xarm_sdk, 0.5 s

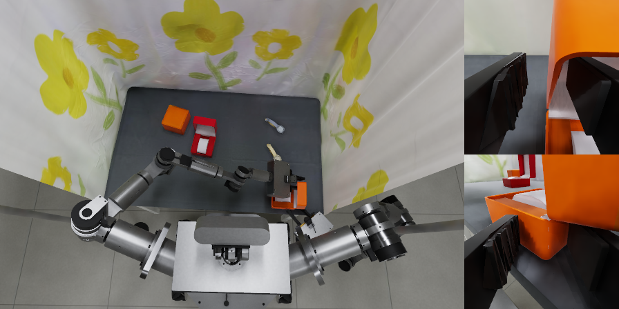R 135 -263 22, 75 64 -14, 65 -76 0, 43. L 230 -280 98, -2 -84 -54, -100 3 0, 33. Camera -27 -3 1301, 30 1 -95, 3 -100 0
right.set_servo_cartesian([135.3, -262.8, 22.2, -178.8, -81.9, 39.1])
right.set_gripper_position(504)
left.set_servo_cartesian([230.4, -279.6, 98.5, -179.9, -57.6, -91.6])
left.set_gripper_position(386)

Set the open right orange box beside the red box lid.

right.set_servo_cartesian([135.2, -262.9, 22.1, -178.6, -81.9, 38.9])
right.set_gripper_position(850)
left.set_servo_cartesian([230.3, -279.5, 98.5, -179.9, -57.6, -91.6])
left.set_gripper_position(121)
